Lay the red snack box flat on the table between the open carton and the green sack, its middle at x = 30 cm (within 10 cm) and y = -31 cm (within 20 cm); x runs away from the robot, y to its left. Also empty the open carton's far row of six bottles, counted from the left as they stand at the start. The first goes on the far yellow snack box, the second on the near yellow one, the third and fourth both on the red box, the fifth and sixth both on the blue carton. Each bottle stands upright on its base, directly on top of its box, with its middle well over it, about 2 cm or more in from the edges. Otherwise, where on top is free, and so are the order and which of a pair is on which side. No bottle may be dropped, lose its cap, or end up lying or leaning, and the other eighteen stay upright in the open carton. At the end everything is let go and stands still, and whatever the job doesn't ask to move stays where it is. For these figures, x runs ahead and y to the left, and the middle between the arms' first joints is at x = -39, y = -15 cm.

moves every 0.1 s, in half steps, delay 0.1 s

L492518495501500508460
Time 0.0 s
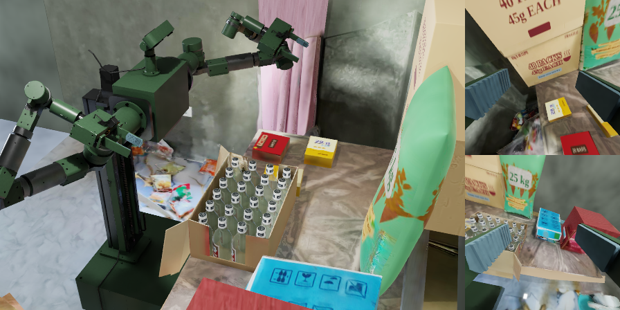C535 R427707557589536471479474406086e332727517 L563709729586537465453531417086e549734796

L485536488501500515460
R499498496 L474560482501500525460e499488504
L463582475500498536460e498486507
L458596473502498542462
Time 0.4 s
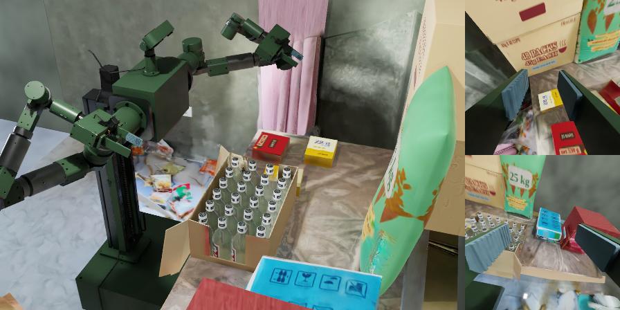C535 R427707557589536471479474406086e332727517 L558721726578552466450521416021e549734794

L454606468502500546479
L451612465501498549500e499524498
L449612465501498549500e495520517
L450610469502500546500
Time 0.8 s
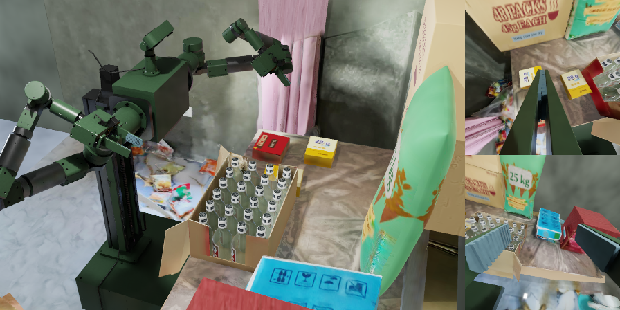C535 R427707557589536471479474406086e332727517 L549742719559574467447504416000e550738792

L450610469500498547500
L450610467501498549500e490556512
L450610467501500549500e485556518
L450608467501498549500
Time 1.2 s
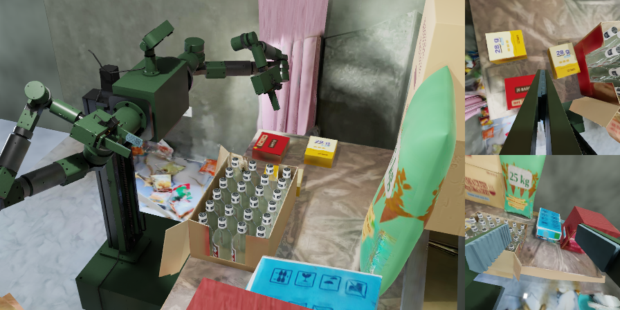C535 R427707557588536471479474406086e332727517 L539765711530590467450486415000e548749793

L448610468501498549500
L453598470499498545500
L459586475499498539500
L468562482501500527500
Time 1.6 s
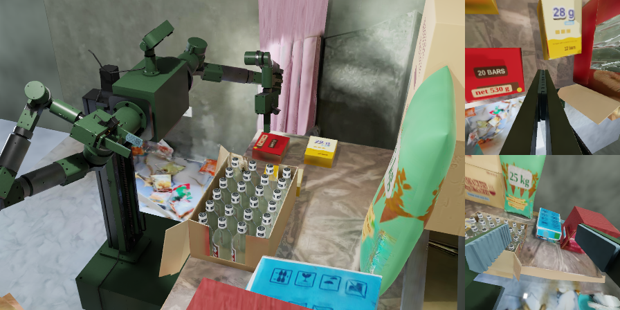C535 R427707557588536471479474406086e332727517 L528789704496594467461468414000e543766794

L477544489501500519500
L487520494499500509500
L496506499
hold
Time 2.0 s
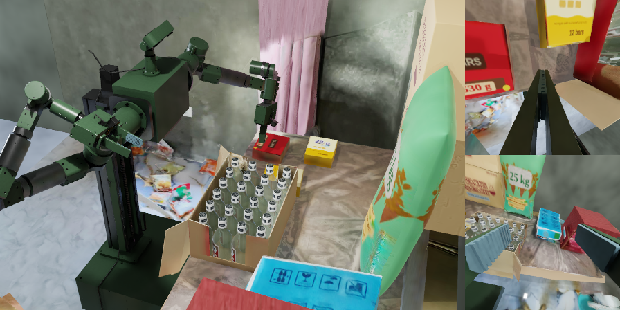C535 R427707557588536471479474406086e332727517 L525796703488594468464466413000e540772794

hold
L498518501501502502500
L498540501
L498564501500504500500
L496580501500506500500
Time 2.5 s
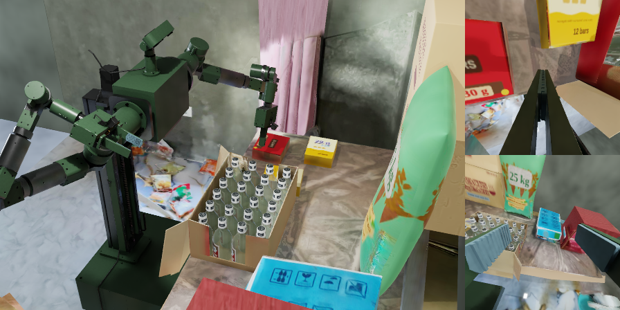C535 R427707557588536471479474406086e332727517 L525803702487594468462466414000e538776796

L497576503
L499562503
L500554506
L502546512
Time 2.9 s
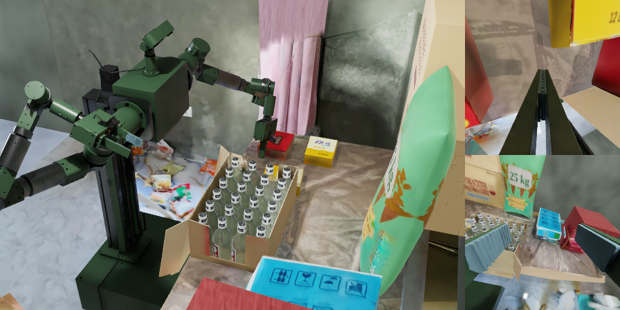C535 R427707557588536471479474406086e332727517 L525816702487594468461466415000e533782800

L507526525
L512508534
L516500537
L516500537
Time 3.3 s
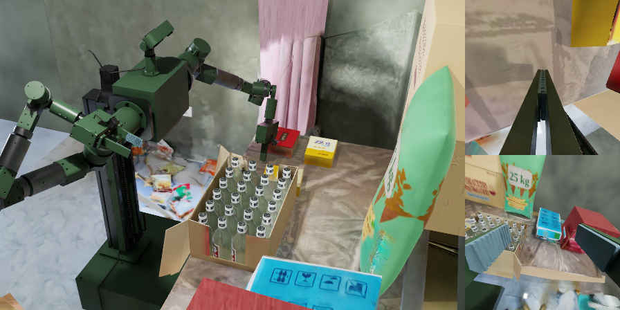C535 R427707557588536471479474406086e332727517 L527821708487594469461466415000e529784806

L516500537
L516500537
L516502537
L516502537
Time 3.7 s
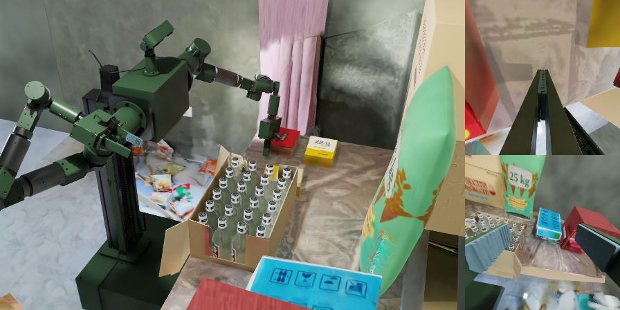C535 R427707557588536471479474406086e332727517 L531821717487594469461466415000e526782815

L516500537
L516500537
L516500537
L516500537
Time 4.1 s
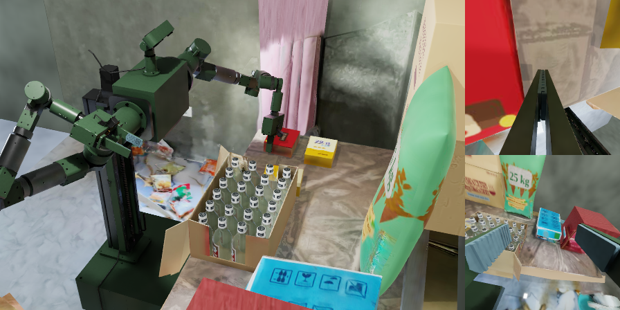C535 R427707557588536471479474406086e332727517 L534821723487594469461466415000e523780821

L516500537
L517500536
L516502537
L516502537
